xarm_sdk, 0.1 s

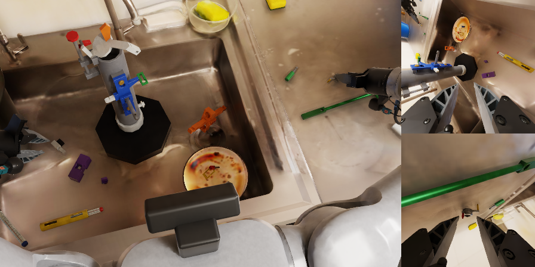R 464 -485 178, 66 43 -62, -16 88 44, 34. L 368 280 290, 28 -54 -79, -52 61 -60, 29. Camera -71 19 1115, 43 -9 -90, -21 -98 0
right.set_servo_cartesian([464.0, -484.6, 177.6, 144.4, 40.6, 165.5])
right.set_gripper_position(346)
left.set_servo_cartesian([367.9, 280.1, 290.0, -142.7, -6.1, -144.4])
left.set_gripper_position(299)

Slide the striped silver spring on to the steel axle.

right.set_servo_cartesian([466.6, -481.4, 171.3, 144.7, 40.3, 165.9])
right.set_gripper_position(336)
left.set_servo_cartesian([367.9, 280.0, 290.1, -142.7, -6.1, -144.4])
left.set_gripper_position(301)
